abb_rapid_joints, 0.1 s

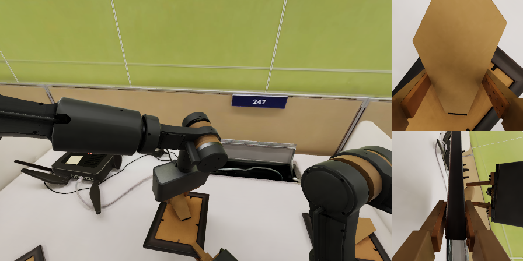R joints 12 117 94 109 -13 -111 -95, 422 0 118, 77 64 -8, 17 -8 98, 14. L joints -54 110 35 -69 -126 74 -101, 556 54 141, 15 21 -97, 49 -86 -11, 47. Base. Camera 227 -3 597, 82 0 -57, -1 -100 -1
T_ROB_R: MoveAbsJ [12.4,117.4,93.9,109.4,-13.4,-111.3,-95.1], vmax, fine, tool0;
T_ROB_R: g_MoveTo 14.0;
T_ROB_L: MoveAbsJ [-54.5,110.1,35.1,-68.8,-125.9,73.6,-101.4], vmax, fine, tool0;
T_ROB_L: g_MoveTo 47.0;
Set_base [0.0,0.0,0.0];

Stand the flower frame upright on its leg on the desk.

T_ROB_R: MoveAbsJ [12.4,117.4,93.9,109.4,-13.4,-111.4,-94.9], vmax, fine, tool0;
T_ROB_R: g_MoveTo 3.0;
T_ROB_L: MoveAbsJ [-62.1,115.0,37.0,-77.8,-120.5,69.1,-112.1], vmax, fine, tool0;
T_ROB_L: g_MoveTo 35.0;
Set_base [-0.1,0.1,0.0];
